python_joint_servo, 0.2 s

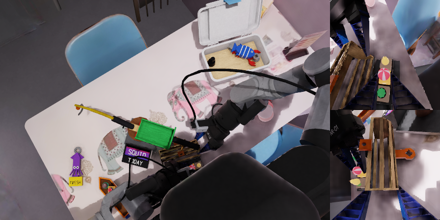R joints -54 -73 102 -101 22 -28 -6, 181 -147 29, -11 76 -64, 86 -25 -44, 52. L joints -38 43 -86 -110 52 16 121, 127 -85 31, -11 -82 -56, -98 18 -8, 24. Camera 174 7 1014, 20 -13 -97, -55 -83 0
right.servo_j([-0.943, -1.268, 1.789, -1.764, 0.375, -0.483, -0.096])
right.gripper.move(0.052)
left.servo_j([-0.658, 0.754, -1.505, -1.911, 0.903, 0.283, 2.113])
left.gripper.move(0.024)

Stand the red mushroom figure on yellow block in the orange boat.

right.gripper.move(0.041)
left.servo_j([-0.655, 0.763, -1.491, -1.936, 0.891, 0.308, 2.100])
left.gripper.move(0.010)
